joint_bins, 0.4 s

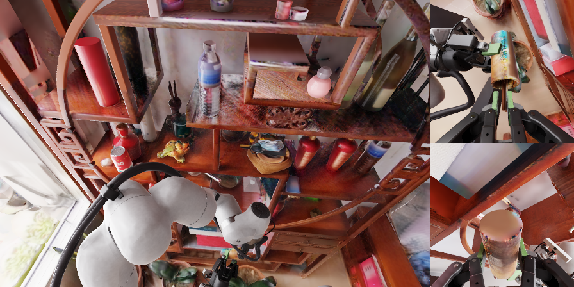R joints -53 -86 149 -110 -42 99 31, 293 -2 -18, 87 -31 39, 0 77 63, 50. L joints 9 19 -58 -140 23 141 -129, 279 -50 66, -10 7 -99, 89 -44 -12, 16. Camera -57 65 1099, 69 5 -72, 8 -100 2

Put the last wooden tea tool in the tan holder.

128 128 128 128 128 128 128 29 122 114 135 124 167 132 139 80
